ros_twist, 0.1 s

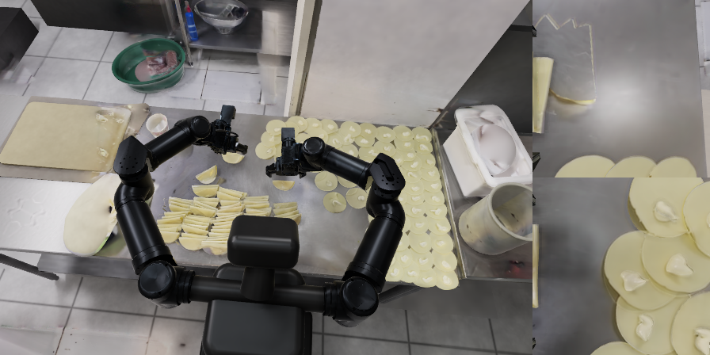R 483 -59 31, 12 0 -99, 5 -100 1, 107. L 578 159 40, 33 -12 -94, -13 -99 8, 98. Camera -118 -15 1148, 47 2 -88, 8 -100 2

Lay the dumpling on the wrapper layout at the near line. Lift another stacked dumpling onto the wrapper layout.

right_twist: {linear: {x: -0.004, y: 0.001, z: -0.008}, angular: {x: 0.00, y: 0.00, z: 0.00}}
right_gripper: {position: 0.107}
left_twist: {linear: {x: 0.000, y: 0.000, z: 0.000}, angular: {x: 0.00, y: 0.00, z: 0.00}}
left_gripper: {position: 0.098}
